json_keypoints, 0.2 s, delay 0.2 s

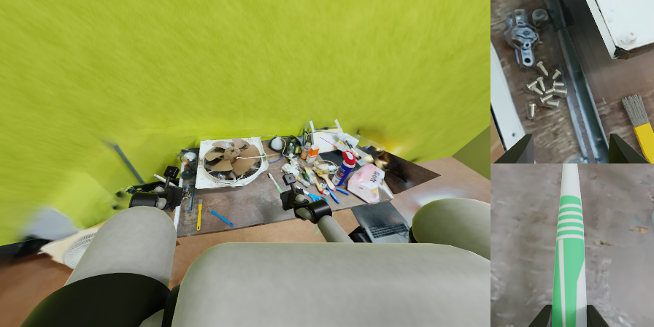R 486 -113 53, 68 26 -68, 36 -93 0, 15. L 457 339 112, 63 -14 -77, -21 -98 0, 34. Base. Camera 63 59 702, 69 1 -72, 1 -100 0
{"right": {"points": [404.6, -145.0, 135.6, 479.9, -97.2, 53.5, 492.5, -129.7, 53.5]}, "left": {"points": [381.4, 355.2, 204.0, 450.9, 312.4, 111.9, 462.2, 365.2, 111.8]}, "base": [0.0, 0.0, 0.000]}

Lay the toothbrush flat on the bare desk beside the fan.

{"right": {"points": [367.3, -117.4, 143.0, 438.8, -67.1, 60.2, 448.2, -84.7, 60.0]}, "left": {"points": [381.4, 355.2, 204.0, 450.9, 312.2, 111.9, 462.3, 365.7, 111.8]}}
